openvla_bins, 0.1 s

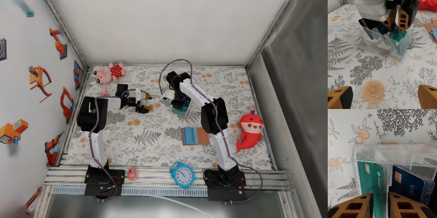R 90 -20 1024, 4 48 88, 37 -82 43, 14. L -80 -35 1030, 96 6 26, 8 86 -50, 66. Camera 946, -1 -48 -87

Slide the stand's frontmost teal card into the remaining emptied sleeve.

128 128 127 130 129 127 56 128 128 128 128 128 128 181
